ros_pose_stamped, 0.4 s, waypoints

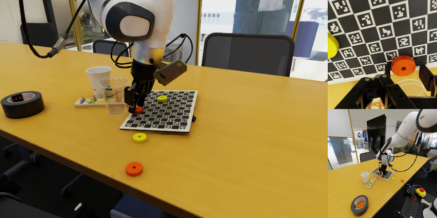R 552 -47 24, 2 28 -96, -100 8 0, 49. Camera -6 -369 332, 83 34 -44, 37 -93 -1
pose: {position: {x: 0.5517, y: -0.0470, z: 0.0235}, orientation: {x: -0.671, y: 0.729, z: 0.096, w: 0.101}}
gripper: {position: 0.0487}

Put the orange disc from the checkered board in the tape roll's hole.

pose: {position: {x: 0.5525, y: -0.0462, z: 0.0235}, orientation: {x: -0.666, y: 0.733, z: 0.093, w: 0.102}}
gripper: {position: 0.0483}
